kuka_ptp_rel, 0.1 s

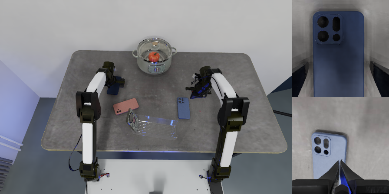R joints 2 123 105 -67 -17 4, 430 -235 62, 1 31 -95, -1 -95 -31, 0. L joints -4 139 116 -46 0 2, 553 260 13, 33 -4 -94, -10 -99 0, 87. Camera -89 50 925, 52 0 -86, 0 -100 1

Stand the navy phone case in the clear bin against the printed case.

L: GRIP(88.2)
